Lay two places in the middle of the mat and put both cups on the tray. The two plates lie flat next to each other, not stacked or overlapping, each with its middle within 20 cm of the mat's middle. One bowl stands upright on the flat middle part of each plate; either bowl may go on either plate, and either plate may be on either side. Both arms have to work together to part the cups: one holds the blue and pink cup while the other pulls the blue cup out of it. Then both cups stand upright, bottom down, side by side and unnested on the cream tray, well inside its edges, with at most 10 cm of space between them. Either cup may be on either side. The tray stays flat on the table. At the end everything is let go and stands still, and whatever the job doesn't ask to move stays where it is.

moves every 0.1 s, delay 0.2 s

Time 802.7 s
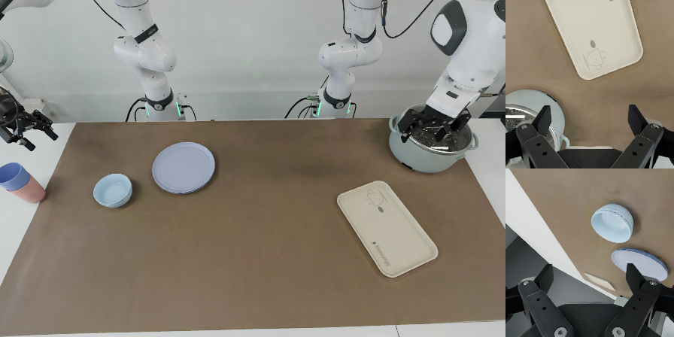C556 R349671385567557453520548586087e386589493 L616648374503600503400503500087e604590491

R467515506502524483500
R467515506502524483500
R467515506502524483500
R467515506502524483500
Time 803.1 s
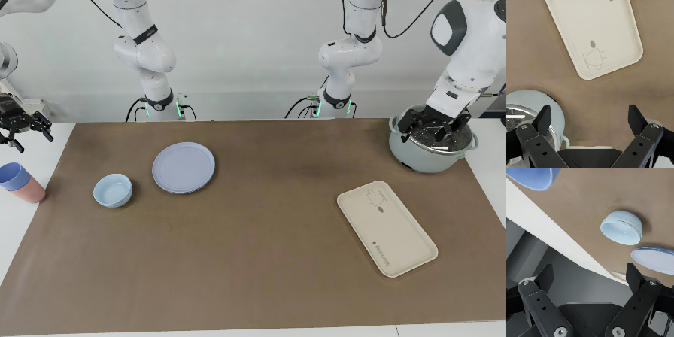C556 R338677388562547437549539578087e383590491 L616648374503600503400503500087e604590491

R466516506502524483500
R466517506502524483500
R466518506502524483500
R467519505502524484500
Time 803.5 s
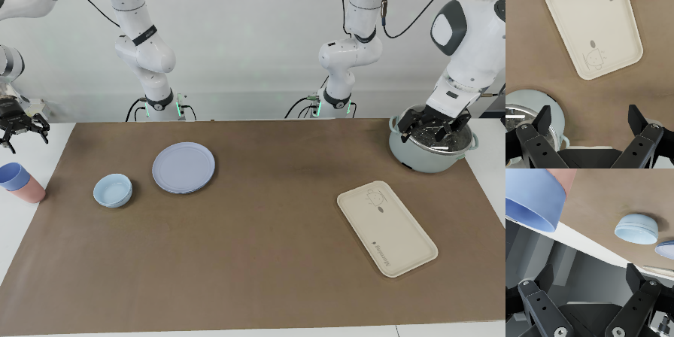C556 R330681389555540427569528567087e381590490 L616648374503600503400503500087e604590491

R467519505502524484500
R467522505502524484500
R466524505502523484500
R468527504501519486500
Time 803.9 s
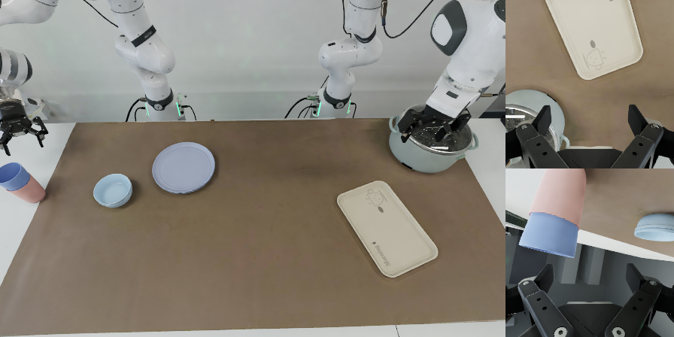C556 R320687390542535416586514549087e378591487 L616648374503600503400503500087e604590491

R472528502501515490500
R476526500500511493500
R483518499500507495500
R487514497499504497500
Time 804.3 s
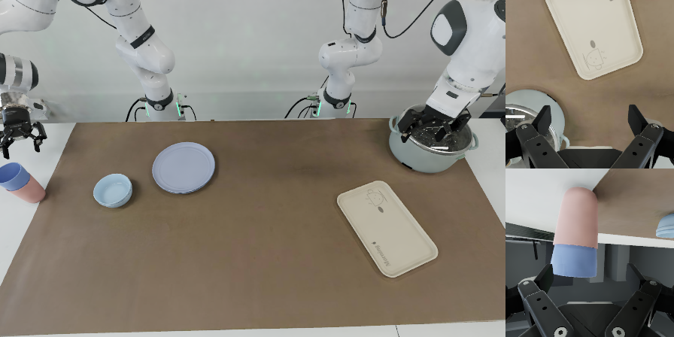C556 R313695391532532411594502534087e375593483 L616648374503600503400503500087e604590491

R490510496498503499500
R490508494
R491507494
R492507493
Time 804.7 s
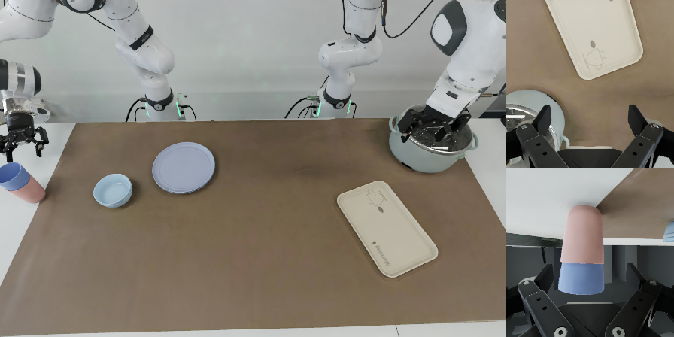C556 R312700391529533410595499531087e373595479 L616648374503600503400503500087e604590491

R493507493
R493507493
R493507494
R492504495
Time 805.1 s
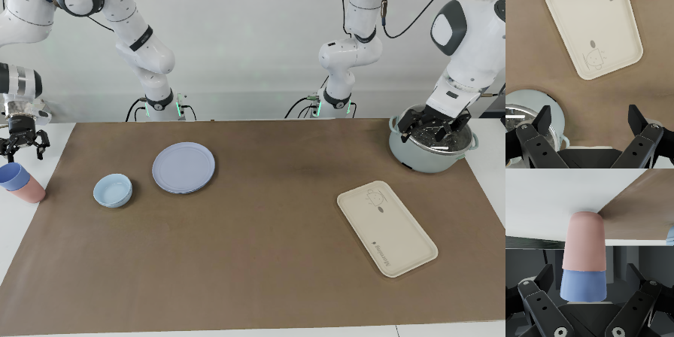C556 R312703390529533410595499530087e372596477 L616648374503600503400503500087e604590491

R492501496
R492498496
R493497497
R493496497
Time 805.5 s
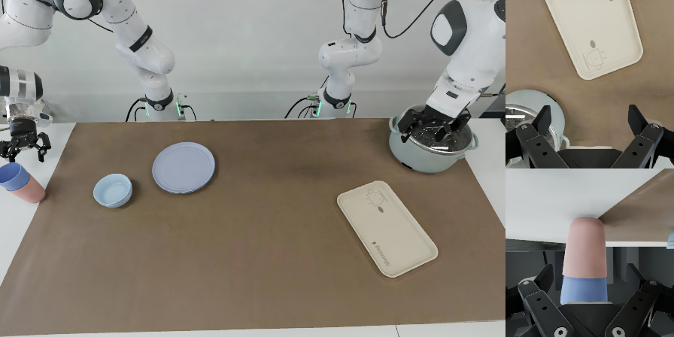C556 R311705389529533410595498531087e371597475 L616648374503600503400503500087e604590491

R494498498
R496499499
R498500499
hold
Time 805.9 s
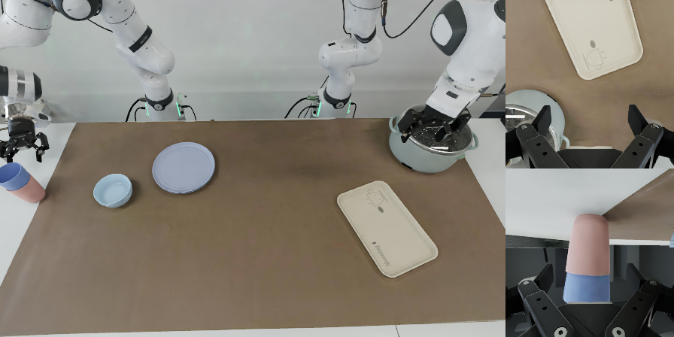C556 R310704389529531409595500530087e370597475 L616648374503600503400503500087e604590491

hold
hold
hold
hold
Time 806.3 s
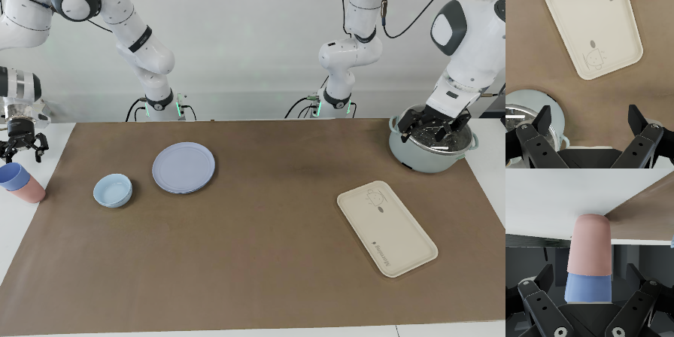C556 R310704388529531409595501530087e370598474 L616648374503600503400503500087e604590491

R504503489
R507507478
R510512468
R511517462
R511520461503500500500
R510520461503500501500
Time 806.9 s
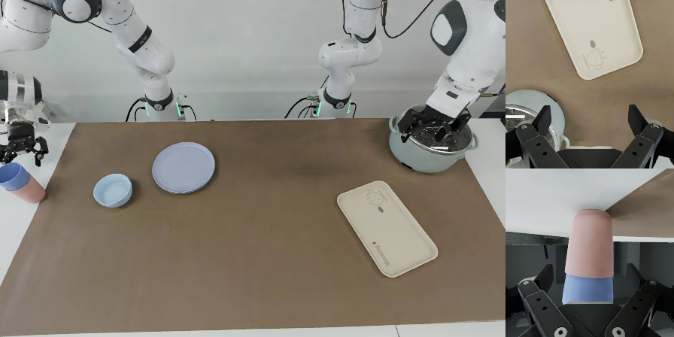C556 R313705380529528409595500530087e370599471 L616648374503600503400503500087e604590491

R507516470503500501500
R504513477503500501500
R501508488
R499505494
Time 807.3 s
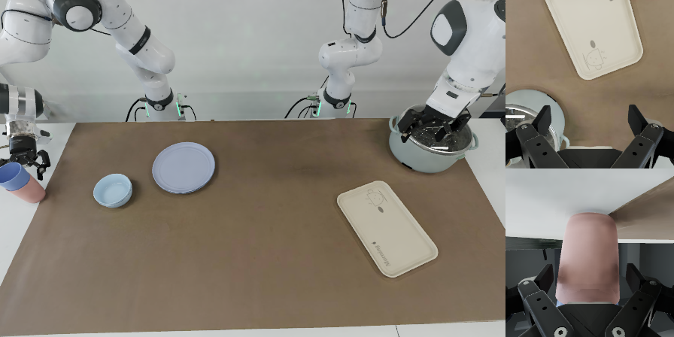C556 R316709371530529409595500531087e370602466 L616648374503600503400503500087e604590491

R498503498
R498502499
R499502499
R499502499
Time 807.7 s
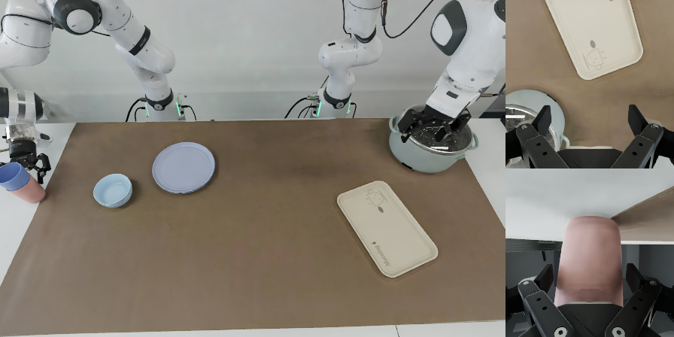C556 R316710370530529409595500531087e370603465 L616648374503600503400503500087e604590491

R500501498
hold
hold
hold
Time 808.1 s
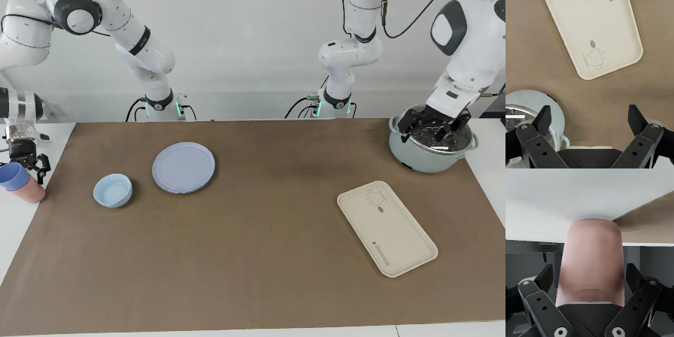C556 R315711370529531409595500531087e370603465 L616648374503600503400503500087e604590491

R499498502500500499460
R499498502500500499460
R500498501500500499460
R501499501500500500460
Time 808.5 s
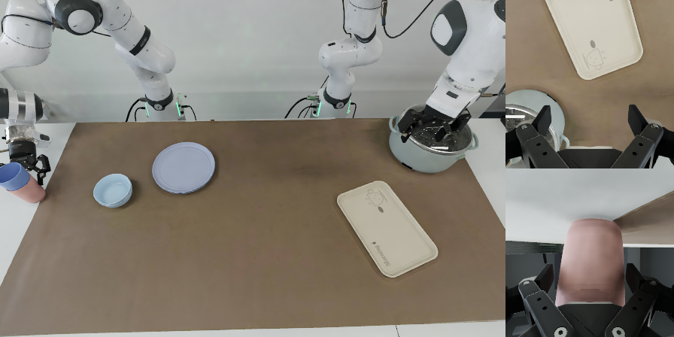C556 R315711370529531409595500530074e370603464 L616648374503600503400503500087e604590491

R502499500500499500460
R502499500500499500460
hold
hold
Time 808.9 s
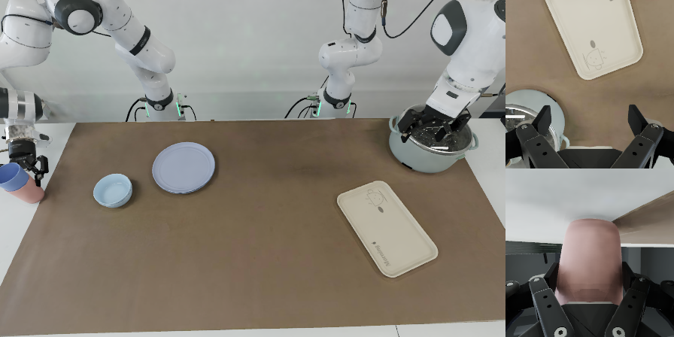C556 R315710369529531409595500530074e370602465 L616648374503600503400503500087e604590491

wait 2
R501491501
R501483501
R501469501
R502457502
R502448503
R503444504
R504459505
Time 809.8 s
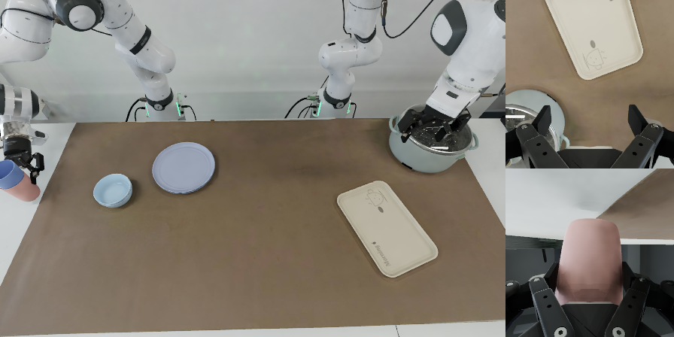C556 R314702368529531409595499531074e372600468 L616648374503600503400503500087e604590491

R505476505
R506492506
R507502507
R507505507
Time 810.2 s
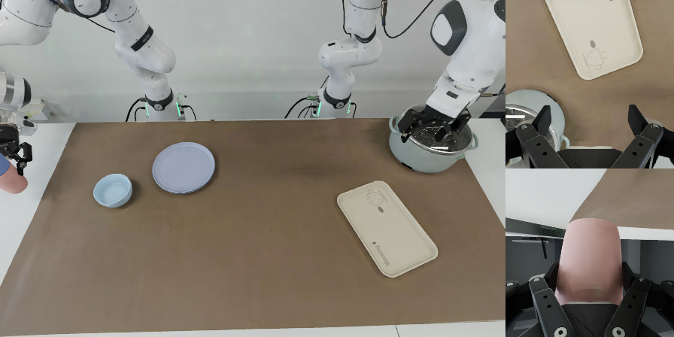C556 R314690368529530409595500530074e375596474 L616648374503600503400503500087e604590491

R506504507
R505502506
R504499504
R502496503
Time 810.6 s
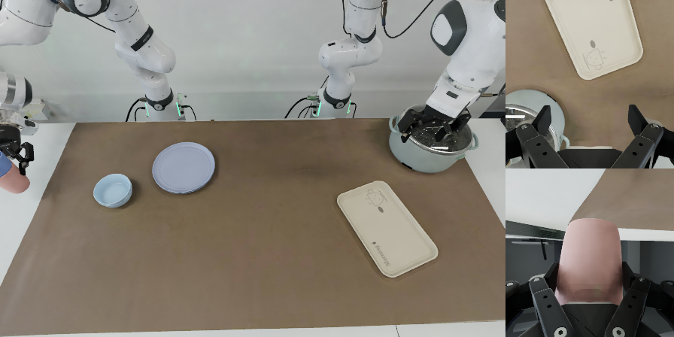C556 R315692369529531410595499531074e376596475 L616648374503600503400503500087e604590491

R501496501
R500497501
hold
hold
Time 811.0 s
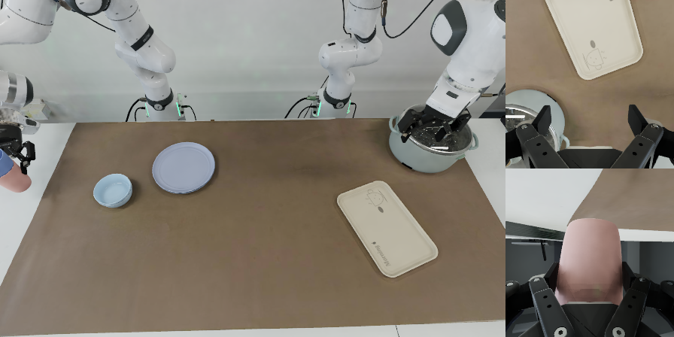C556 R315691370529531410595500531074e376595476 L616648374503600503400503500087e604590491

hold
hold
R513501498
R527501497
R540500496500498500490
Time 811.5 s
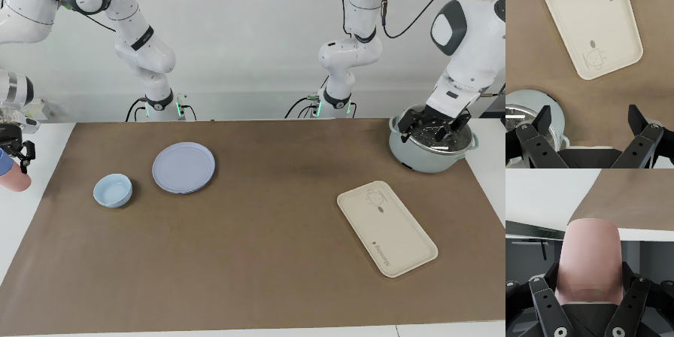C556 R316691370529531410595500531074e377595476 L616648374503600503400503500087e604590491

R548497496499498500490
R549494496498496500490
R548493497497496501490
R547493497497495501490
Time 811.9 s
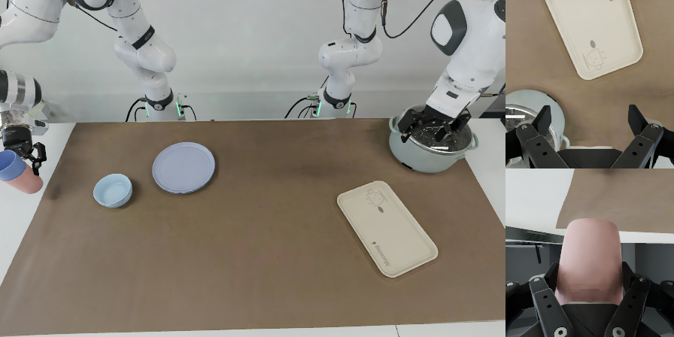C556 R330693369534533412593499536074e380593479 L616648374503600503400503500087e604590491

R546494496497494501490
R546495496498493500490
R546495496498493500490
R545496496498492500490
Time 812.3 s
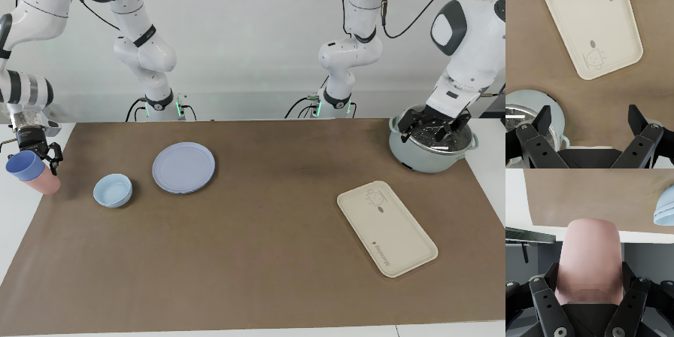C556 R343692368540532414591499542074e383591483 L616648374503600503400503500087e604590491

R546496497499492501490
R546496497499491501490
R546496497499491501490
R546496497499491501490
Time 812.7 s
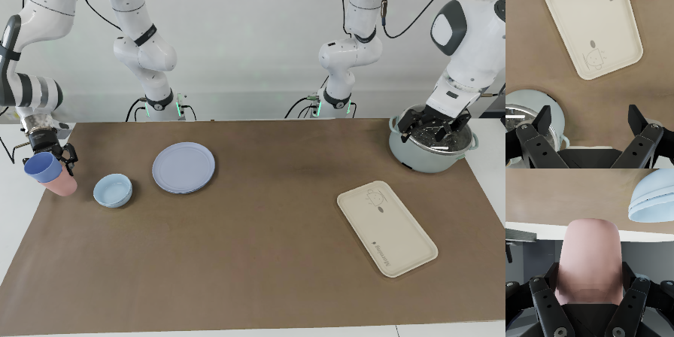C556 R358692366548532418587499550074e386590485 L616648374503600503400503500087e604590491

R546497498499491501490
R546497498499491501490
R546497498499491501490
R546496498499491501490
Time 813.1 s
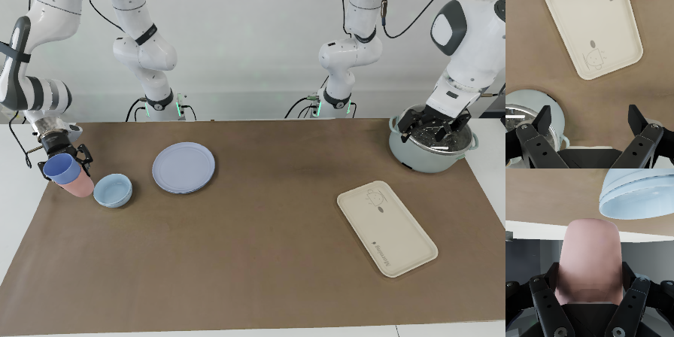C556 R372692365556531423581499558074e388590486 L616648374503600503400503500087e604590491

R546496497499491501490
R546496497499491501490
R545497497499491501490
R545497497499491501490
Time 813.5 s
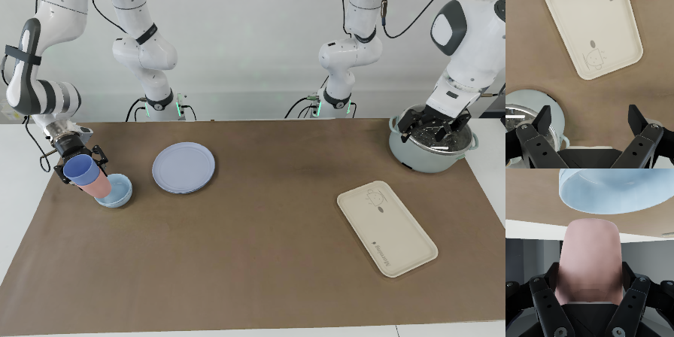C556 R389691365564531430574499567074e390589486 L616648374503600503400503500087e604590491

R545497497499491500490
R545498497499492500490
R545498496499492500490
R545498495499492500490
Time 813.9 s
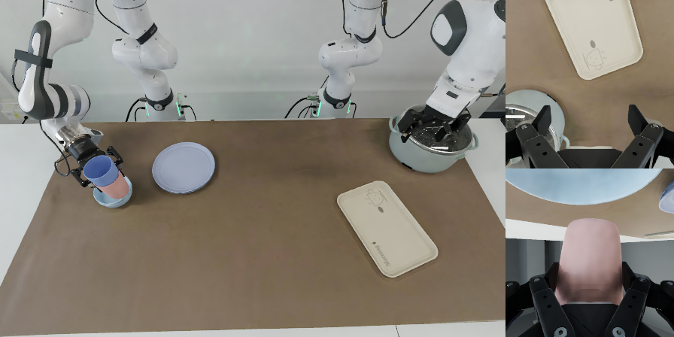C556 R401691364570532436568499574074e392589486 L616648374503600503400503500087e604590491

R545498494499492500490
R545498492498492500490
R544498490498492499490
R544498487498492499490 L487503498500500500460
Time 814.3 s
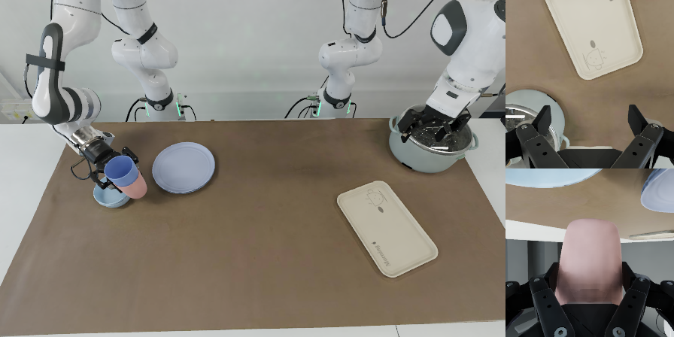C556 R416692365576532444560499580074e394589485 L616648374503600503400503500087e604590491

R544499485499493499490 L474507496500500500460
R544500482499493499490 L462510494500499501460
R545503481499493498490 L454514492500498501467
R546505479500493498490 L452515491499498502482
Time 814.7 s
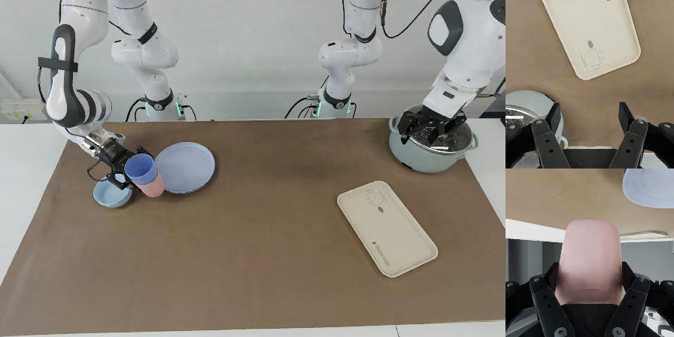C556 R430691366581533452551501586074e396589484 L611649374503600503400503501053e603590491

R546507478500493498490 L452516490499497502490
R547507477501493497490 L453516490499497503500
R547507477501493497490 L453516490499497503500
R548507477501493497490 L453515490499497503500
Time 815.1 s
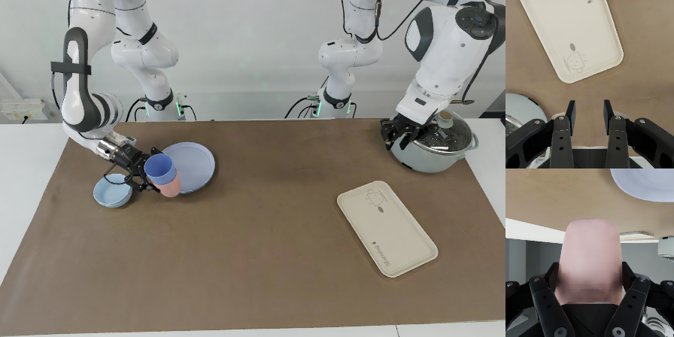C556 R446691366586533461541502591074e399590480 L596653372503600503400503500035e601591489

R548507477501493497490 L452515491499497503500
R549508477502493497490 L452515491500497504500
R550508477502493497490 L452515491500496504500
R550508478502493497490 L452515490500496504500
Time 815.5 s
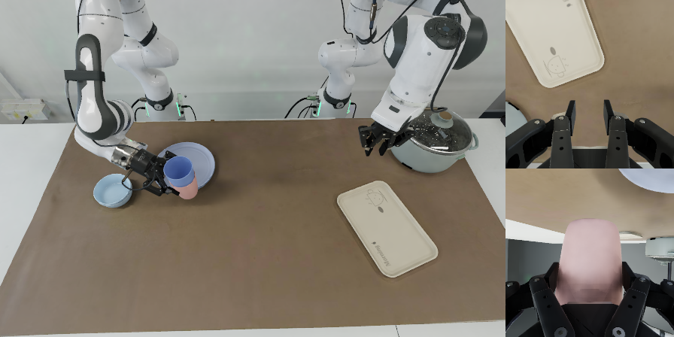C556 R458692365589533468533502595074e401592475 L584656370501600502400501499035e600591487

R550509479502493497490 L452514489499497503500
R551509479502493497490 L451513488499497503500
R551510479502492498490 L450513488499497503500
R551510480502492498490 L450512487500497504500
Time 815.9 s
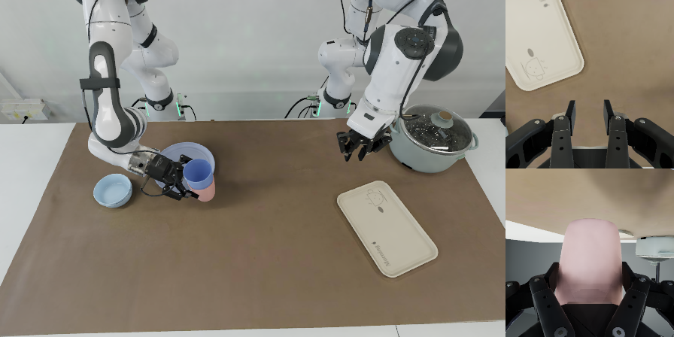C556 R472693364592532476524502597074e404594470 L571660368499600502400500497035e598592485

R552510480503491498490 L451511486500497504500
R552511481503492498490 L451510485500497504500
R552512481503492498490 L450511484500497504500
R552515482502493498490 L449511484500497503500
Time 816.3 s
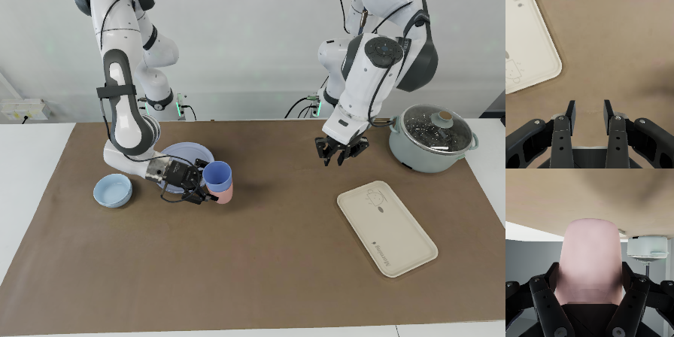C556 R486693362593532485515502599074e408598464 L557664367497600501400497495035e596594481

R551517482502494498490 L449511484500497503500
R549523482503496498490 L450511484499497503500
R547528483503497499490 L451511483499497502500
R538535483503499498490 L453512483499497502500
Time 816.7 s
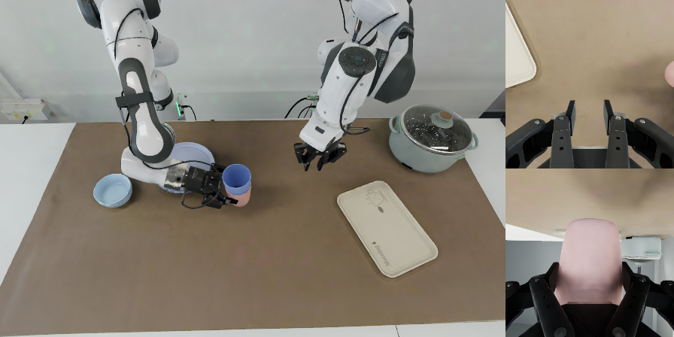C556 R499696361594532491508503600074e412602458 L543668365494600501400494494035e594596476

R530539484503500498490 L454512483499497501500
R520531484503501497490 L467509484
R513524484502501496490 L470510485
R509517485501502496490 L473509485
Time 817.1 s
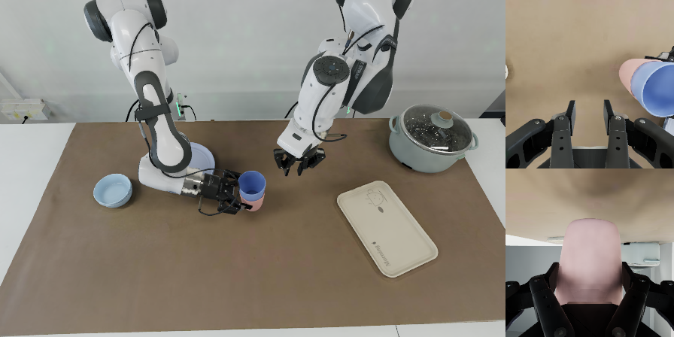C556 R508705361594534494506501600074e416607452 L530672363492600501401492492035e591599470

R508513486500502496490 L473509486
R508509487500502496490 L478507487499498500500
R508507487500502496490 L481508488
R508506487500502496490 L485508489
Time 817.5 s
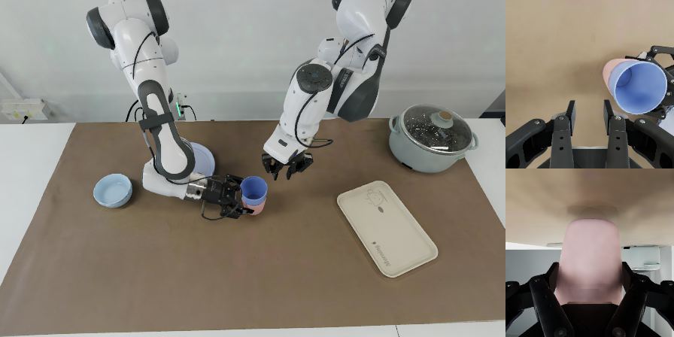C556 R508708360594535495506500600074e416609450 L524675362492600501401492492035e589601467

R508505487500502496490 L487508489
R508506487500502496490 L488508490
R508506488500502496490 L488507490
R507506489500502496490 L488507490
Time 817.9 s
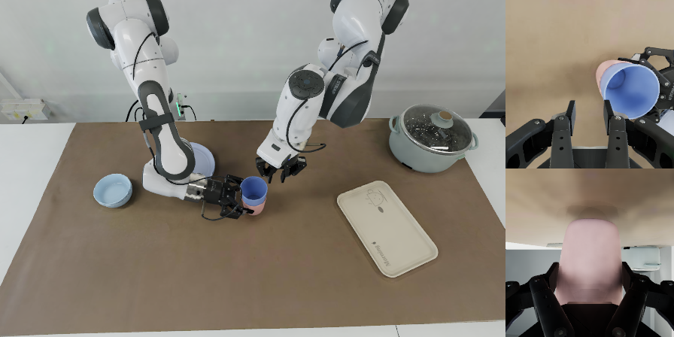C556 R508708360594534494506500600074e417610449 L521677361491600501401491491035e587603464

R505505492501501497490 L488507491
R502503495 L489506491
R500499497 L491504491
R497498500 L493502491
